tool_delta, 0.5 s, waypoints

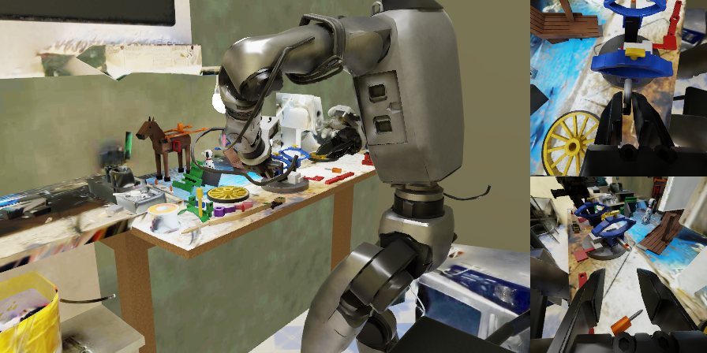R 143 249 1014, -84 31 -46, -48 1 88, 37. L 7 255 858, 30 70 65, 91 1 -42, 11. Camera 302, 0 29 96, 100 0 0

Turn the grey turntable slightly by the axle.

R500500500500500500501 L499501499499499501511
